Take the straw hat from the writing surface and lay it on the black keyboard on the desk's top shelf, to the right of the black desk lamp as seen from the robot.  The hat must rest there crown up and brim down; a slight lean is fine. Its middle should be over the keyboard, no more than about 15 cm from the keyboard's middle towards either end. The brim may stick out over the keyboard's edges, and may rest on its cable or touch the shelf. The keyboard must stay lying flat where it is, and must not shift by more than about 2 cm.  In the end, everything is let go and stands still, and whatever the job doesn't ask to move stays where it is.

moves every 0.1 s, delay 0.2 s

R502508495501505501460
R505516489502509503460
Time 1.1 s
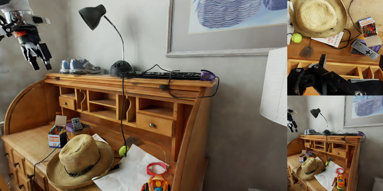C511 R392507405513596523411501546089e321445287

R508528482503515504460
R511535475504520505462
R507527479504516504471
R506528477505518505481
R505529476506520505490
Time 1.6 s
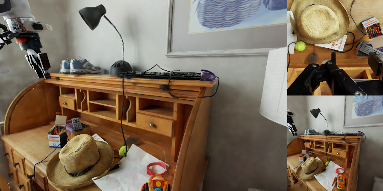C511 R394513402513597522416498555059e321445287

R504524479506517504500
R505528476506518504500
R506530475506520505500
R505525478506518504500
R506528477506519505500
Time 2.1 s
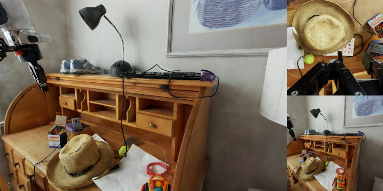C511 R398526395512597523431491572039e318446285

R506531477506521505500
R504525480505518504500
R505528479505519505500
R506530478506521505500
R505524481505518504500
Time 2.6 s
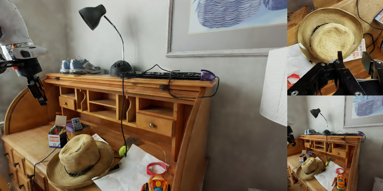C511 R401538388511596525449484585039e315447285

R506529480505519504500
R506532480505521505500
R505526483505518504500
R506530482505519505500
R508534482505521506500
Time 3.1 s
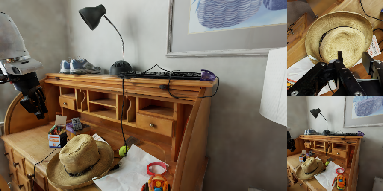C511 R403549381512596527470477593039e315447286

R507528486504518505500
R508532485504519505500
R508535484504521506500
R507528487503518505500
R507533486503519506500
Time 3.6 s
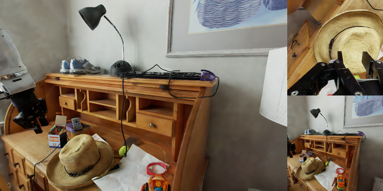C511 R405560376512595529492471596039e317445290

R508536486504522506500
R507529489504518505500
R505534489503519505500
R504534493504519506500
R502529495503516505500
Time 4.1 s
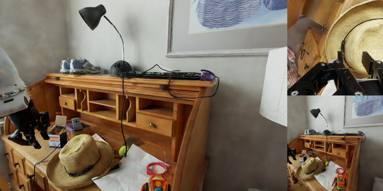C511 R407572370513594530516468593039e325443295

R502529496503515505500
R502526497502513504500
R502523498502512503500e530499522
R503519498502509502500
R504516500501507502500
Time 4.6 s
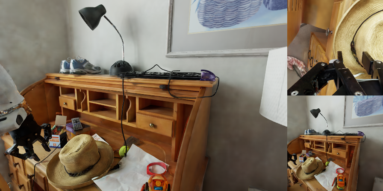C511 R408583368514594531536466587039e336441301

R506512501501505501500
R507511502501505501500
R507510502501504501500
R506510502501504501500
R507509502501504500500
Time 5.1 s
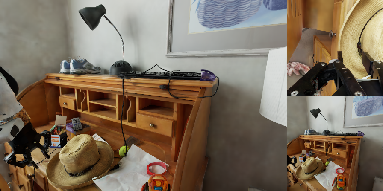C511 R407588367514594532546466582039e343442307

R507506502
R507503502
R507500502
R506499502
R505498502
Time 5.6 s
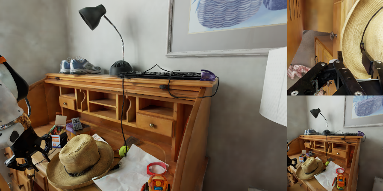C511 R407591367514594532550466580039e346442311

R505498502
R504498501
R503499501
hold
hold
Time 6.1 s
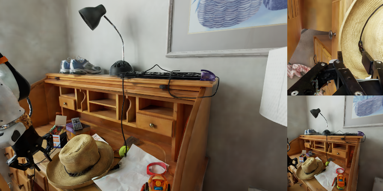C511 R409591367514594532549465580039e347442312

hold
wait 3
R500512501501500499500
R501524503503500498500
R503538506503500497500e519514565
R506549510504499497500e523521580
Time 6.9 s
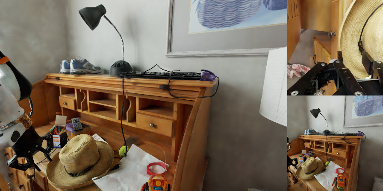C511 R408592367515593533550464579039e348443314

R509546511503499497500e521521572
R513548511502499496500e521525572
R514548509501499496500
R512543508
R510538507
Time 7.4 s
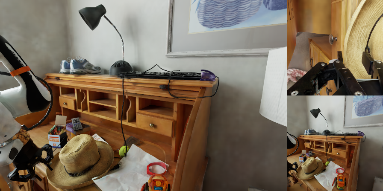C511 R408604369518591537549459577039e352447331

R508530505
R505523505
R503514504501499500461
R501508503501499501461
R499503502502500501464
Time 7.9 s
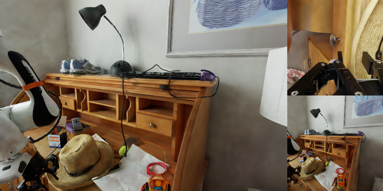C511 R411615371520591537548458578038e356455346

R498501502502500501473
R497500502502500501482
R496501498501500501491
R495502497501500501493
R495502497501500501493
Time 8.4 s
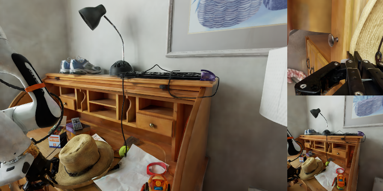C511 R412616372520591537547458578007e357456349

R495502497501500501493
R495502497
R495502497
R495502497
R495502497
R495496497
R495490497
R495478497
R494466496
R494451497
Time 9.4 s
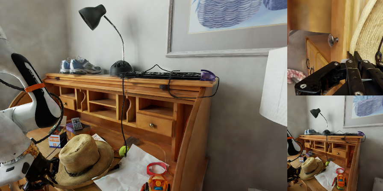C511 R412616372520591537547458577007e357456349

R494439499
R492436500503501501493
R490437501504501501493
R490452502504501501493
R491467502504501500493
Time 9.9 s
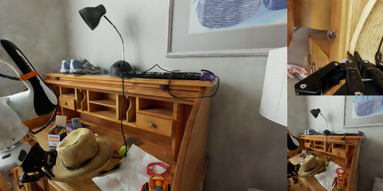C511 R411605370519592535546460579007e354449336

R493479502503501500493
R496487500
R498490501
R500490501
R501491502
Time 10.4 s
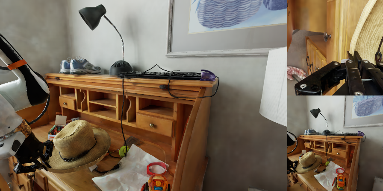C511 R409597370518591538547458578007e350444323

R501492502
R501495500
R500497499
hold
hold
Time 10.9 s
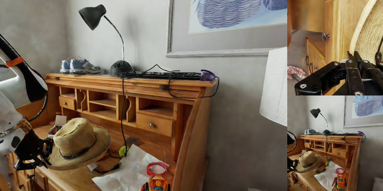C511 R409594371519591538547458577007e349444321

hold
R501502500
R501502500
R501502500
R501502500
R501502500
R501502500
R501502500
R501502500
R501502500
R501502501
hold
R501501502
R501500502
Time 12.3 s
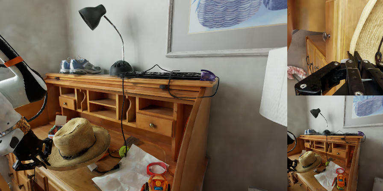C511 R409594370519591538547458577007e349443320

R501499503
R501499503
R501499502
hold
hold
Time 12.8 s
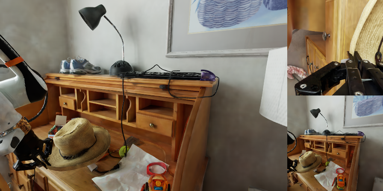C511 R409594370519591538547458577007e349444320

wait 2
R500487499
R501473497
R502452494
R499434492
R499418489504503499493e400500411
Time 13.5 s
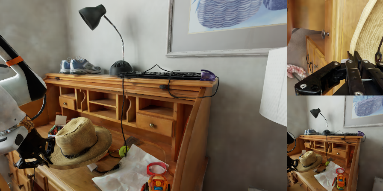C511 R411592371518591536547460579007e348443318

R497427487504503498493e404502424
R498417480503503498493e385511433
R501412473502504497493e378520445
R499432474501504497493
R500434476502503497493
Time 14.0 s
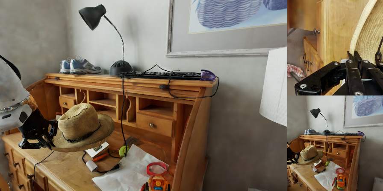C511 R414573372516591538547459578007e332442301

R500437481502502498493
R505432483
R511424485502501499493
R515420486503501499493
R519420486503501499493
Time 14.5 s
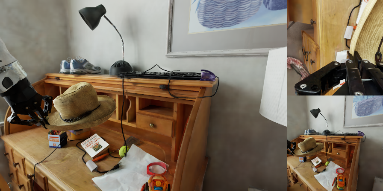C511 R418549365520590539548456576007e306448292

R521422485504501500493
R525424486504501500493
R529426488504501500493
R535430493503500501493
R541433499503500502493
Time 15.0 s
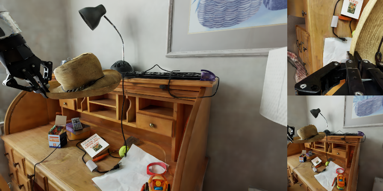C511 R426521359524588542547452574007e299451292

R550441509502500502493
R558448516502500503493
R557464523501500504493
R554476528500500504493
R551484531500500504493
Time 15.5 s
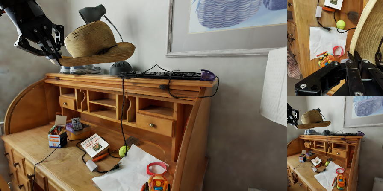C511 R440497359526585545547448571007e308447295

R536489527500499504493
R533491530500499503493
R533492532500499503493
R536492536
R529494530
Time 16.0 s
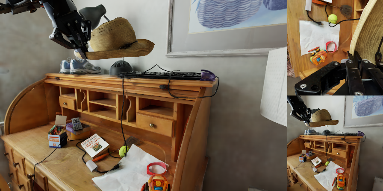C511 R456493367525586544548449571007e325442302

R531496531
R534497533
R537496536500500503493
R530496531
R532498533
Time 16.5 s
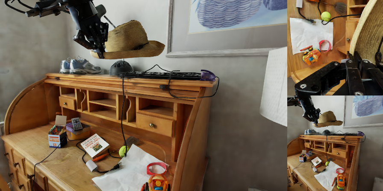C511 R467492375525587544549450572007e338441307

R534499534
R537499537499499502493
R529499531
R530501533498499503493
R532503534498499503493
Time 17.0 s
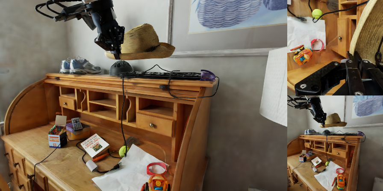C511 R479492385524587544550451571007e351443313

R535504537498499503493
R537510539498500503493
R536515539497500503493
R531515535497500502493
R525517530497499502493
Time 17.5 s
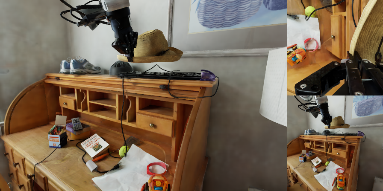C511 R490495395522588542551453573007e365448320

R518516524498499502493
R513514520
R509511517
R505506514
R502506512499500501493
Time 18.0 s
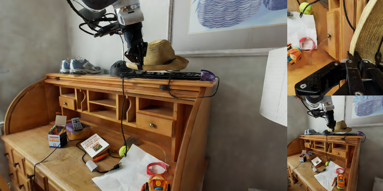C511 R498502402520590539551456574007e375454326

R500506511498500501493
R500507511
R500508511
R500509511499499502493
R500508510
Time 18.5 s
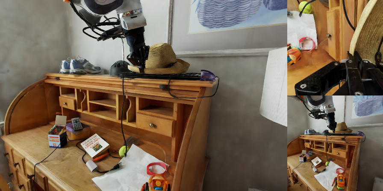C511 R500505403520590538552457574007e378456327

R500505510
R499503509
R498500509
R498500509
R498500509
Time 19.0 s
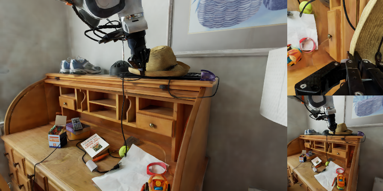C511 R500507404519591538552458574007e379457328

R497500508
R498500508
R498501505
R499501502
hold
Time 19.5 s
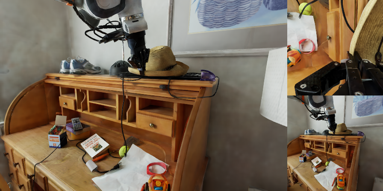C511 R500507406518591538552458575007e379457329

hold
hold
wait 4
R500501499500500500532
R500501499500500500532
R500500500500500500531
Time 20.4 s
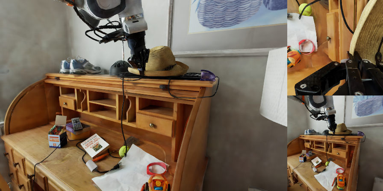C511 R500507406518591538552458575008e379458329

R499500500500500500522
R499500501500500500514
R499500501500500500505
hold
hold
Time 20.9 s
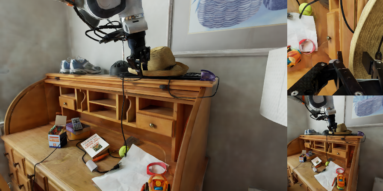C511 R500507406518591538552459575039e379458329

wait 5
R498488496
R496476492
R490461483500500500540
R484450475500500500540
R479450468500500500540
R476454464500500500538
R479468469500500500530
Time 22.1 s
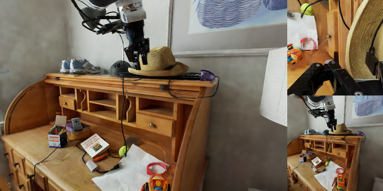C511 R498498402519591537552459575055e378456328

R482482477500499500521
R485494484500499501512
R487500488
R489500489
R489499489
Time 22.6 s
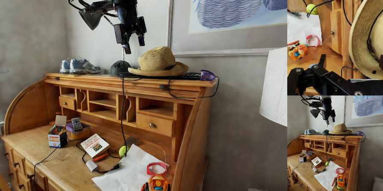C511 R493486394519591537553458574089e372452323

R489497489
R490497490
R491498492
R492500494
R493501495
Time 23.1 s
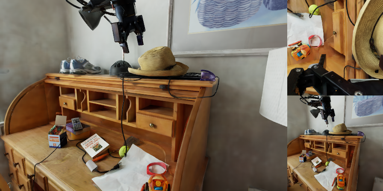C511 R492486392519591537554459574089e370451322

R494501495
R495500496500497499500
R496499498
R497499500
R499499502
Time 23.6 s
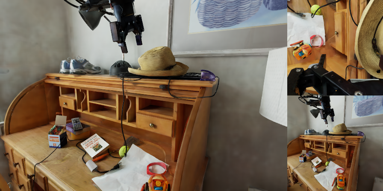C511 R490486390519591537553459575089e369450321

R500500503
R502500503
R503500502
R504500502
R504499502
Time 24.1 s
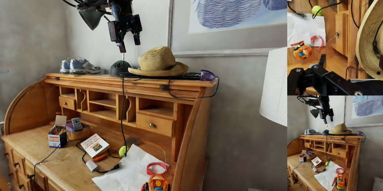C511 R489486390518591537552459575089e368449321

R503500502
R503500502
R502500501
R502500501
hold
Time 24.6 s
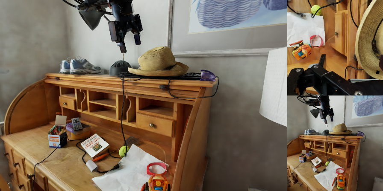C511 R489486390519591537551459575089e368449321

hold
hold
hold
hold
hold
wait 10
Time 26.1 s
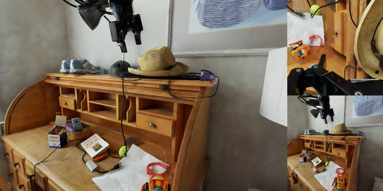C511 R490486390519591538551458575089e368449321

hold
hold
hold
hold
hold
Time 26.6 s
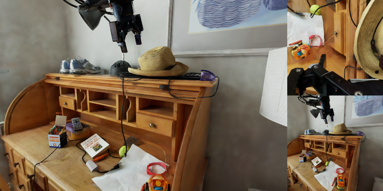C511 R490486390519591538551458575089e368449321

done
